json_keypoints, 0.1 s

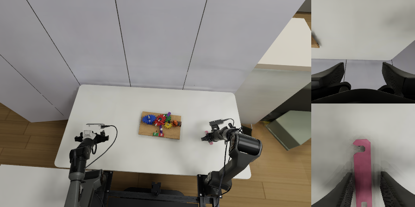R 277 -346 15, 24 7 -97, 27 -96 0, 33. L 220 325 190, 69 4 -72, -6 100 1, 71. Camera -95 6 1091, 49 0 -87, 3 -100 1
{"right": {"points": [247.8, -354.0, 131.1, 270.1, -320.3, 15.1, 284.3, -371.0, 15.0]}, "left": {"points": [137.7, 319.3, 277.1, 217.9, 370.2, 190.6, 223.0, 278.9, 190.0]}}

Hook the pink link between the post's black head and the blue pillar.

{"right": {"points": [247.1, -350.9, 128.2, 268.4, -316.5, 12.2, 283.5, -367.2, 12.0]}, "left": {"points": [137.7, 319.4, 277.1, 217.9, 370.3, 190.7, 223.0, 278.9, 190.0]}}
